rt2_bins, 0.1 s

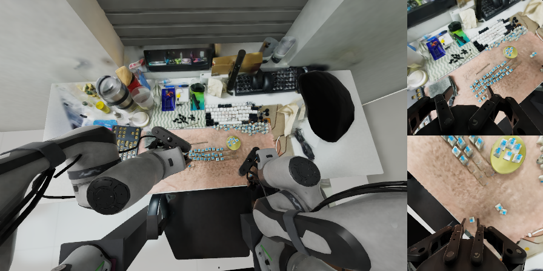R 266 -313 25, -8 -1 -100, 75 -66 -5, 31. L 398 9 122, 33 -24 -91, -58 -82 1, 88. Camera 320 -65 714, 21 -5 -98, -7 -100 4

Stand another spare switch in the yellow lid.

0 128 128 128 128 128 128 168 128 128 128 128 128 128 0
